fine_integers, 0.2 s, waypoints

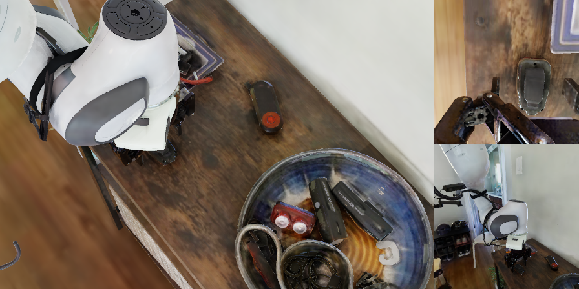R 514 1 26, -1 2 -100, 100 4 -1, 72. Camera 316 -385 950, 27 32 -91, 77 -64 0
51380,70,2599,-21644,-22482,-161,7224

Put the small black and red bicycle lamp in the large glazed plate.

51482,-80,1973,-21544,-22719,-11,7181
